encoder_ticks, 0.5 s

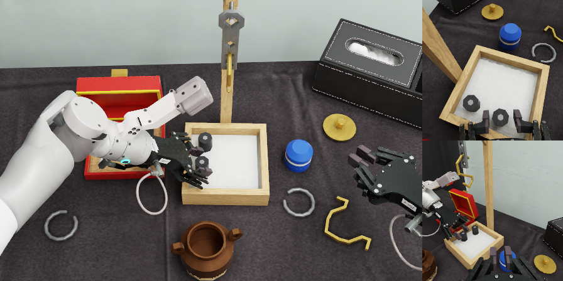R joints 75 74 -113 -100 75 -29 9, 498 -198 190, 73 67 -14, 68 -73 0, 13. L joints -63 24 76 -54 -38 19 -44, 571 33 51, 25 -65 -71, -93 -36 0, 38. Camera 89 13 838, 56 0 -83, 1 -100 0
2902,2893,767,913,2905,1716,2154,13,1331,2325,2908,1432,1617,2267,1546,38

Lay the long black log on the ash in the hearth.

2902,2893,767,913,2905,1716,2154,13,1406,2461,2815,1183,1520,2414,1779,38
